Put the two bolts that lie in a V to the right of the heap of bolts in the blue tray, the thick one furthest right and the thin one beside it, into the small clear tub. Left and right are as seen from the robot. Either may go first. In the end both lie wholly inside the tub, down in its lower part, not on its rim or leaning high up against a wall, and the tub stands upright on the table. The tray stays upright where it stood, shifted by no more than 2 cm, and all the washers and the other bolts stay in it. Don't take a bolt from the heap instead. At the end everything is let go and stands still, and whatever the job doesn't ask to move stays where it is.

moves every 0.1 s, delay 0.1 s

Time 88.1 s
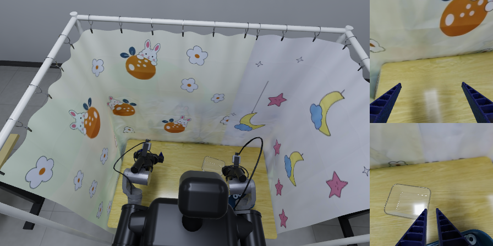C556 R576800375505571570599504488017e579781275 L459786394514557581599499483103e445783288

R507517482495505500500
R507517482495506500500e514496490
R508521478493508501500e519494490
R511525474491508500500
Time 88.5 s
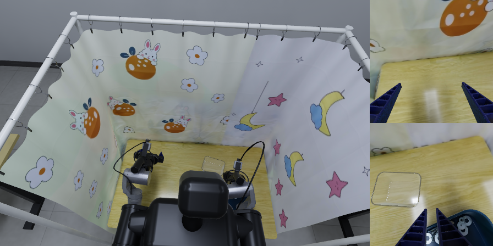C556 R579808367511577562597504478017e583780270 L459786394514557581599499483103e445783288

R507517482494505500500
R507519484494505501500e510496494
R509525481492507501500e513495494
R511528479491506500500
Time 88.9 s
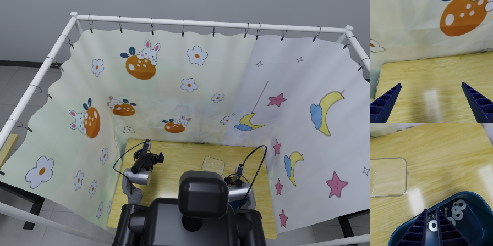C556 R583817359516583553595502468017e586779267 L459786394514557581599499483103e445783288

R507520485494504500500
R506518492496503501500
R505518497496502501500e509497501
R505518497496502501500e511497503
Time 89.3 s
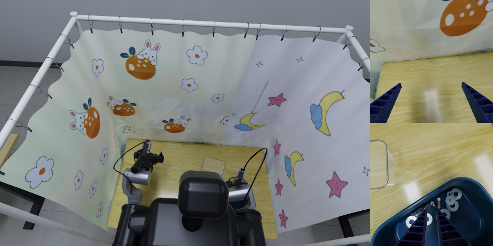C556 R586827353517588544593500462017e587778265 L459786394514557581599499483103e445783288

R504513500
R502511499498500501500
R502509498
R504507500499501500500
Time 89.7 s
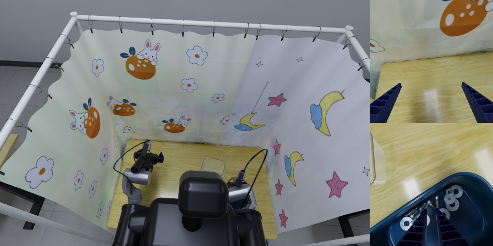C556 R587832352517590541592500462017e589777265 L459786394514557581599499483103e445783288

R503506500
R502506500499501500500e506498503
R502506499e507498504
R501505500499500500500
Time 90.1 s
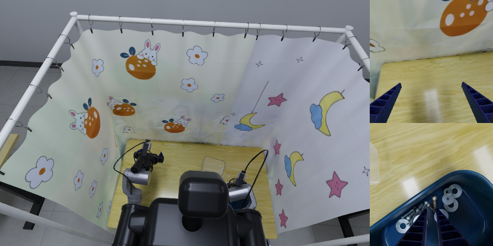C556 R588834352517590540592500460017e590777266 L459786394514557581599499483103e445783288

R500503500
hold
hold
hold
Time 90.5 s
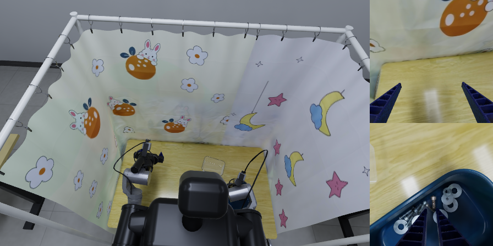C556 R588835352517590539592500460017e591777266 L459786394514557581599499483103e445783288

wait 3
R502507502
R505513503
R505514501
R505511501
R504507500
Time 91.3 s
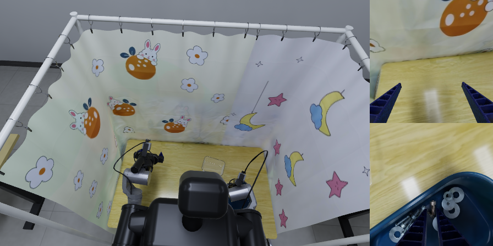C556 R589840353517590540592500460017e591777266 L459786394514557581599499483103e445783288

R502506501
R502506502
R502506502
R501505502
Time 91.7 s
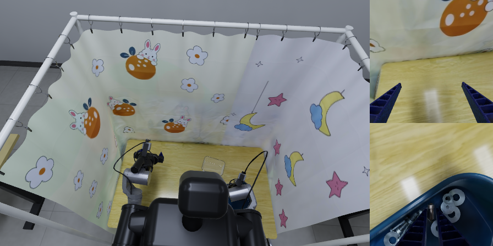C556 R590842354517590539592500460017e591777266 L459786394514557581599499483103e445783288

R500505502
R500504502
R500502501499499500483
R500501500500499500483
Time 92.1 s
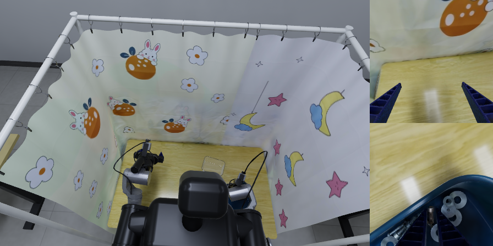C556 R591844355517590539592500461014e591777267 L459786394514557581599499483103e445783288

R500501500500500500491
R501501499499500500491
R501501498499500500491
R501501498
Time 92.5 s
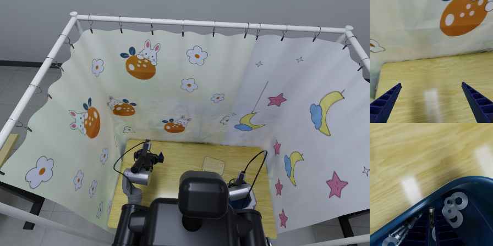C556 R590843355516590539592500461010e591777267 L459786394514557581599499483103e445783288

R501501498
R501501498
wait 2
R497487495501500499491
R493474491
R482461497502499500491
R475453503503499499491
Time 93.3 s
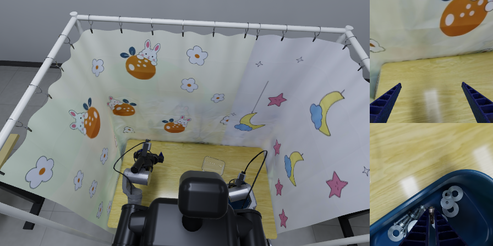C556 R588837352517590539592499461010e591777267 L459786394514557581599499483103e445783288

R472463516504498500491
R472477524503497501491
R475483525
R482488518501498500491
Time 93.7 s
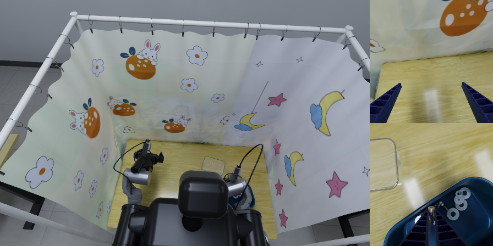C556 R579824358517589542593500463010e588779275 L459786394514557581599499483103e445783288

R483492519e501498527
R480494524500498500491e500497534
R476492530501496500491
R483495520
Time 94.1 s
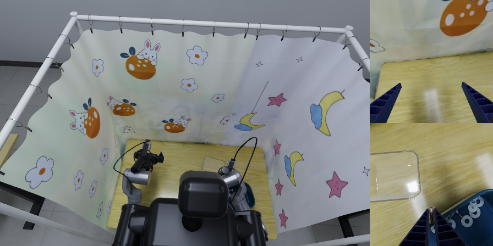C556 R571821367516589543594500466010e587779287 L459786394514557581599499483103e445783288

R483499520
R481503526499498500491e495494530
R477503531500497500491e495491535
R487501521
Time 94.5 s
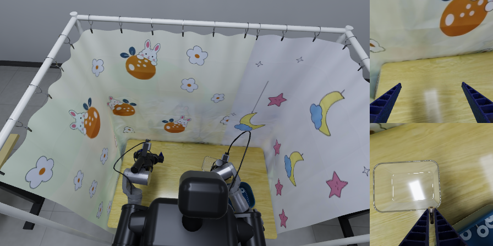C556 R563822379514589543595500468010e583777298 L459786394514557581599499483103e445783288

R490511516499499500490
R489522519498499501490
R489525520e497493518
R492517514499499500491e502492515
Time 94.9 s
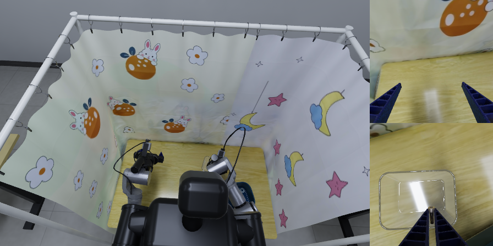C556 R560828385513590541595500469010e581776305 L459786394514557581599499483103e445783288

R498515510499499500490
R498516508499500501490
R499516506
R498512506499499500490
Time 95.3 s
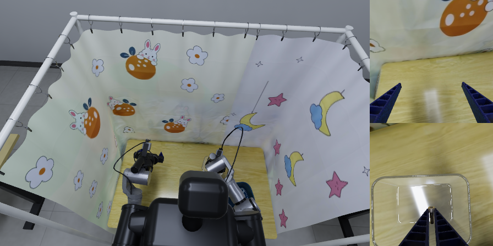C556 R559836389513591540595500469010e582774309 L459786394514557581599499483103e445783288

R498509505e503495508
R497507505e504495508
R500505505
R499504503
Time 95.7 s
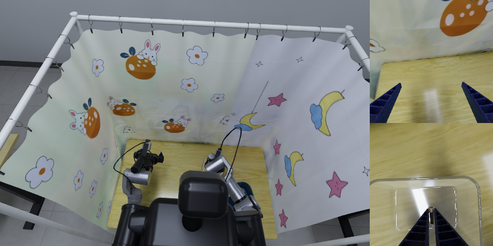C556 R559840390513591539595499470010e582773310 L459786394514557581599499483103e445783288

R499504503499500501490
R498504504
R498503505
R498501503501500500514
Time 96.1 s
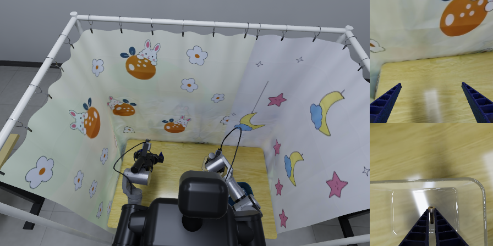C556 R559843390512592537595500470010e582772311 L459786394514557581599499483103e445783288

R498499502501500500508e504496505
R497499502500500500505e505496505
R499498503
R498498502
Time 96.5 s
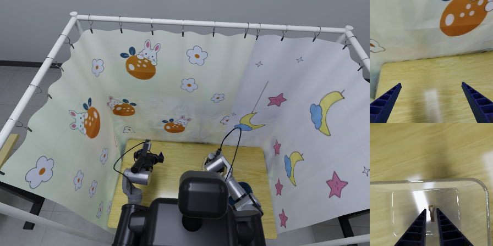C556 R559843391513592537595499470019e583772312 L459786394514557581599499483103e445783288

R499499501
R499499501
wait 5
R500489495500498500494
R500478490500497500494
R505470481501495500500
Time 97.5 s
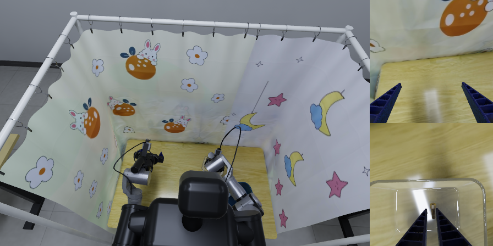C556 R558839390512592538596499471015e584771312 L459786394514557581599499483103e445783288

R509465474501492500500
R515473472500491500500
R517482474501490501500
R519488474501490500500
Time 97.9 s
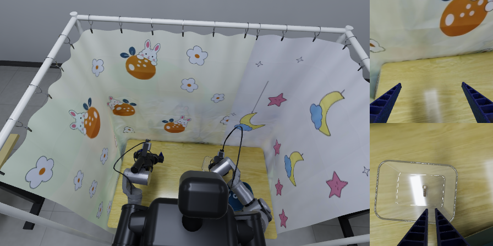C556 R562827380507592540599500483013e594771305 L459786394514557581599499483103e445783288

R520492474501490500500
R522496474501489500500
R524498474500490500500e534484471
R523499474500490500500e533481470
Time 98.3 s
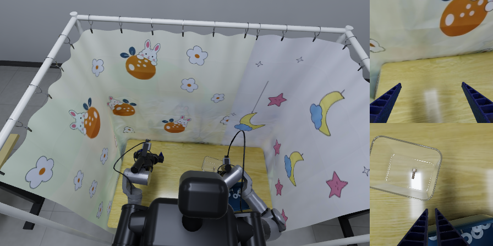C556 R570825369500591541600500499013e607767292 L459786394514557581599499483103e445783288

R524499474501489500500
R524500473500489500500
R524503474500490500500
R523507475501490500500
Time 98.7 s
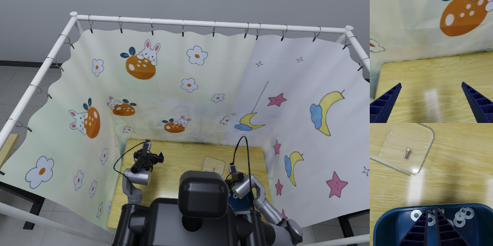C556 R579824358493591541599500516013e618758279 L459786394514557581599499483103e445783288

R522508476500491499500
R515505485500495499500
R509509493500498500500
R505514495500498500500
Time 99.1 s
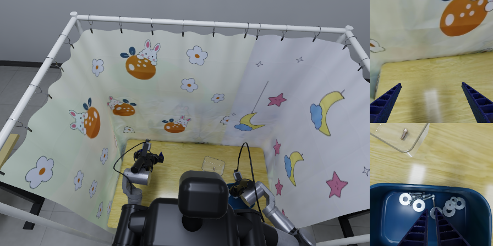C556 R585828350488590541596500527013e623750269 L459786394514557581599499483103e445783288

R506515494
R504513495500499500500
R503510497
R503509497500499500500
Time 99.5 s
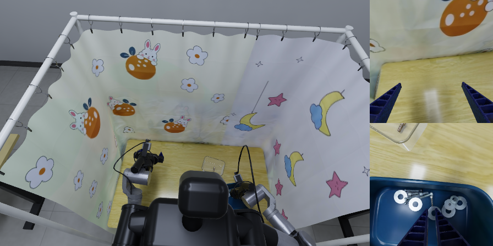C556 R587833349488590541596500528013e623750267 L459786394514557581599499483103e445783288

R502507497
R503507496
R502507497500499500500
R502507497
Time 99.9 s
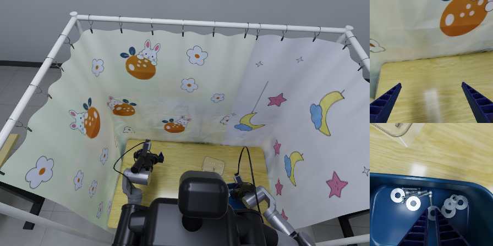C556 R588835348487590541595500530013e623751267 L459786394514557581599499483103e445783288

R502505498
R501503498
hold
hold
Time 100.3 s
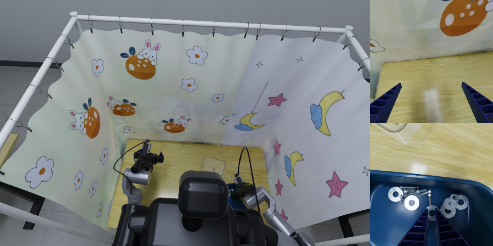C556 R588836348487590541595500530013e622751266 L459786394514557581599499483103e445783288

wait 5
R498507504
R495514508
R495514509
R497512508
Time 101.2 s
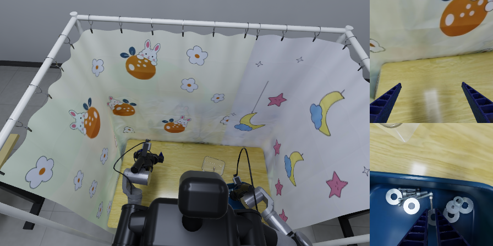C556 R587840349487590541595500530013e621754267 L459786394514557581599499483103e445783288

R499509506
R499506505
R500503503500500500487
R500500502500500500487
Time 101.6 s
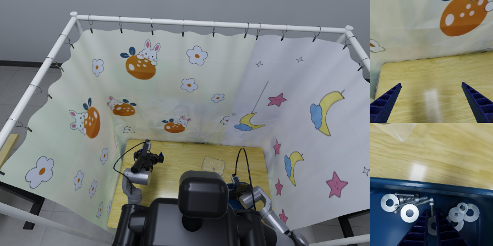C556 R586844351487590541595500530003e619756269 L459786394514557581599499483103e445783288

hold
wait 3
R500487500
R499474499
R496463505
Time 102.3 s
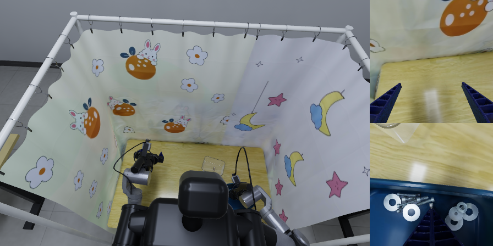C556 R586840351487591540595500530002e620755270 L459786394514557581599499483103e445783288

R492460507
R487466515500501500499
R484476519500502499499e494510523
R488487513e493510514
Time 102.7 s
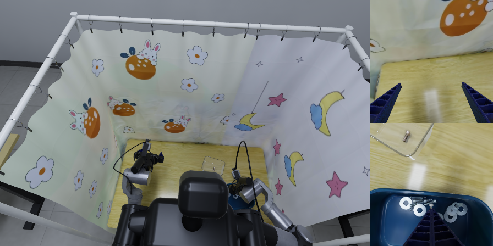C556 R582826355489591539596500528002e622753274 L459786394514557581599499483103e445783288

R495495505
hold
hold
hold
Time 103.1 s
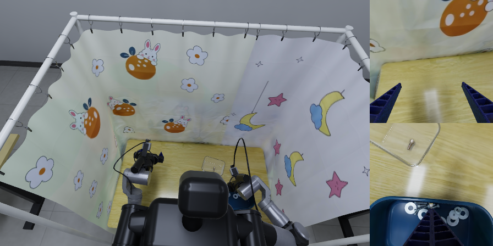C556 R581825356489591539596500528002e621755278 L459786394514557581599499483103e445783288

R493494508500503500499
R486489515499505500499
R478490522500506501499
R476494525499508500499
R475496524498507500499
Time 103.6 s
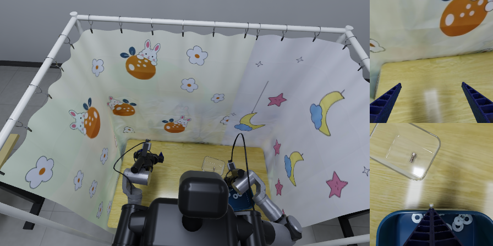C556 R575822363492592539598500519002e616759287 L459786394514557581599499483103e445783288

R476496526499507500499
R477498525499507500499
R475498526499507500499
R485499515499504499499
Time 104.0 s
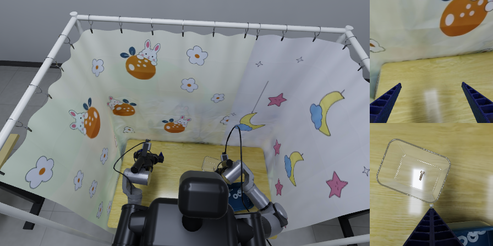C556 R564820376497592538600501507002e605764302 L459786394514557581599499483103e445783288

R486503515499504499499
R483509521499507500499e480498524
R477509526499506500499e476497528
R484518523499505499499
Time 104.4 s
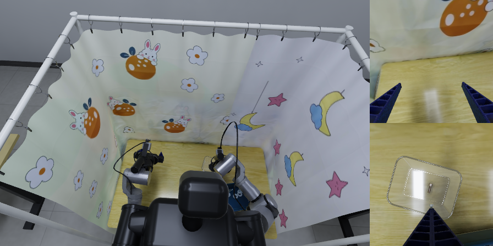C556 R558823384501593537600500499002e597765312 L459786394514557581599499483103e445783288

R486525520499504500499
R491528516499503500499
R495516511
R498515506
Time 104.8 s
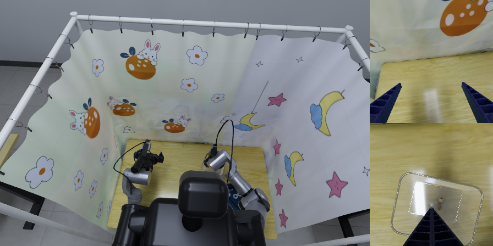C556 R553831391502593536600500495002e590766317 L459786394514557581599499483103e445783288

R498516506
R499517504
R500513504
R499510503
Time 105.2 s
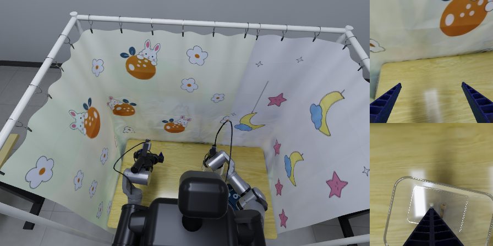C556 R553837393502593536600500494002e587766318 L459786394514557581599499483103e445783288

R499508503
R499507503
R499507502
R499506502
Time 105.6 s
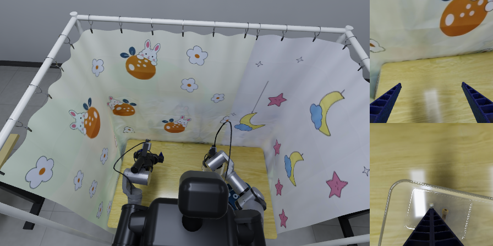C556 R553840394502593536600500494002e586767318 L459786394514557581599499483103e445783288

R499506502
R499505502
R499503501500500500517
R499501501500500500517
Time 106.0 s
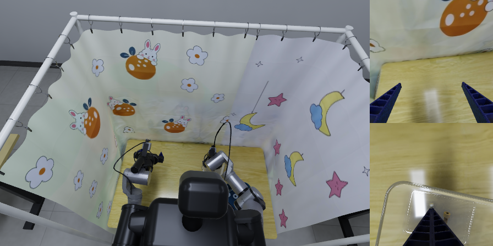C556 R553843394502593536600500494006e585767318 L459786394514557581599499483103e445783288

R499500501500500500511
hold
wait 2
R500487495
R499474491
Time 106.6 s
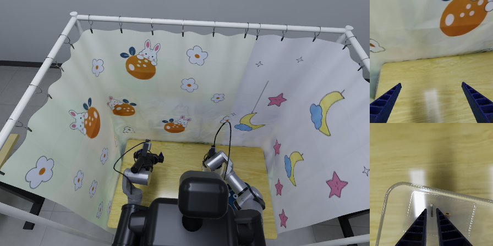C556 R553842394502593536600500494017e585766319 L459786394514557581599499483103e445783288

R500463489
R501456489
R501452493
R500451496
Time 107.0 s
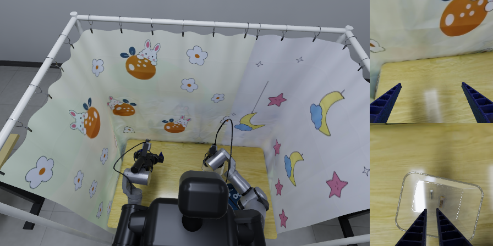C556 R552824389502594535600500494017e589765319 L459786394514557581599499483103e445783288

R499470499
R500491501
R502501499
R502501499
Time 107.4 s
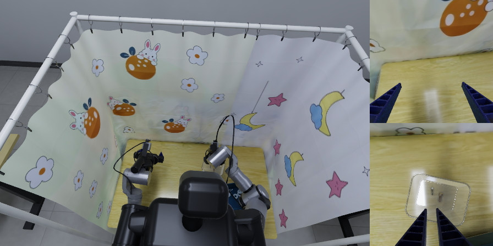C556 R552816389502593536600500495017e591763320 L459786394514557581599499483103e445783288

R502501499
R502501499
hold
hold
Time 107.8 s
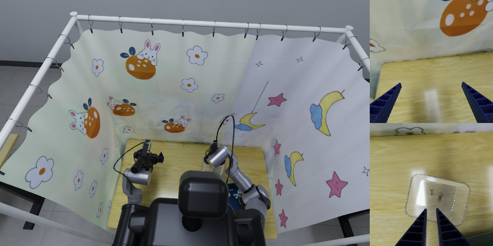C556 R552816389502593536600500494017e591763320 L459786394514557581599499483103e445783288

hold
hold
hold
hold
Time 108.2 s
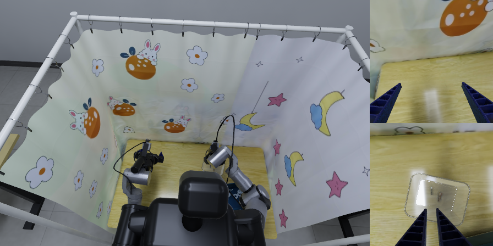C556 R552816389502593536600500494017e591763320 L459786394514557581599499483103e445783288

hold
hold
hold
hold
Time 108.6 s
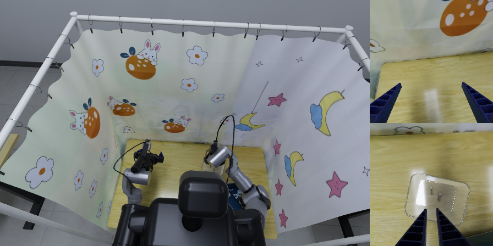C556 R552816389502593536600500494017e591763320 L459786394514557581599499483103e445783288

done
